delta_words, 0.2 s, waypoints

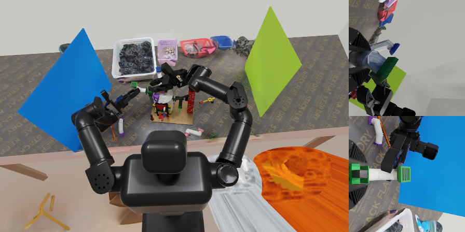R -147 935 730, -86 51 8, 10 0 100, 32. L -241 971 736, 79 -26 56, 34 -58 -74, 26. Camera 1178, -1 87 49, 100 1 0

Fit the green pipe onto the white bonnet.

R left 12 down 6 away 1 tipaway 0 close 1 L right 0 tipaway 0 close 26
